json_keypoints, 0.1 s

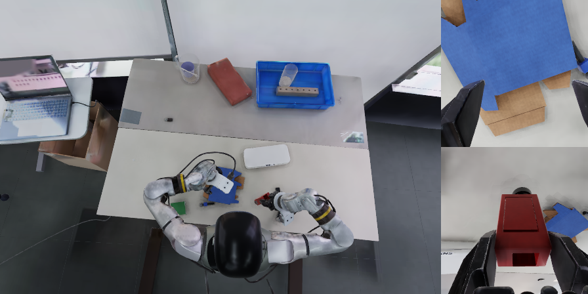R 170 -133 108, 18 39 -90, -55 81 23, 40. L 220 65 86, -11 -19 -98, -87 49 1, 73. Camera 43 50 1084, 32 0 -95, 3 -100 1
{"right": {"points": [148.5, -179.7, 216.3, 186.8, -157.5, 100.9, 154.1, -109.3, 114.8]}, "left": {"points": [233.5, 88.2, 203.2, 179.6, 87.9, 86.4, 260.5, 42.9, 85.8]}}

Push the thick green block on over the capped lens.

{"right": {"points": [160.9, -177.0, 216.6, 188.5, -126.4, 110.9, 178.4, -110.5, 117.8]}, "left": {"points": [224.5, 122.3, 214.3, 169.4, 128.3, 98.1, 243.4, 71.3, 97.6]}}
